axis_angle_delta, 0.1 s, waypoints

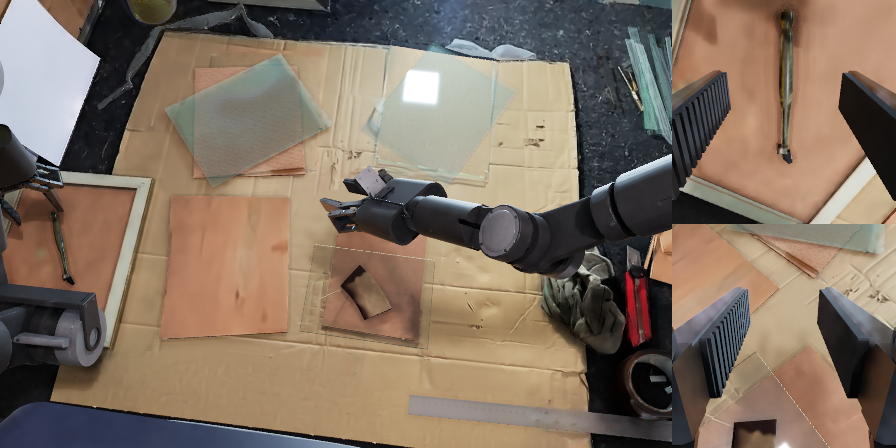R 485 8 167, 44 55 -71, 79 -62 0, 38. L 430 480 90, 0 0 -100, 51 -86 0, 58. Camera 49 -49 975, 43 6 -90, 14 -99 0

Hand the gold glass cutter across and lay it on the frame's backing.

done
